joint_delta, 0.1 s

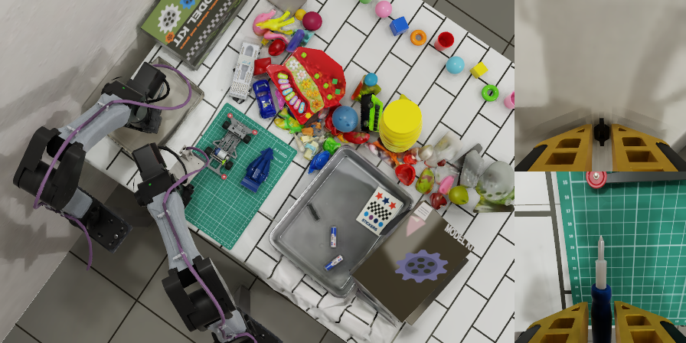R joints 63 111 77 -52 5 60, 182 90 47, 11 1 -99, 4 -100 -1, 15. L joints 6 98 51 -43 0 -15, 266 259 15, 0 0 -100, 36 -93 0, 9. Camera 213 -105 1422, 8 5 -100, 60 -80 1

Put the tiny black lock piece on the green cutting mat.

R501507486523505502485 L500500500500500500491
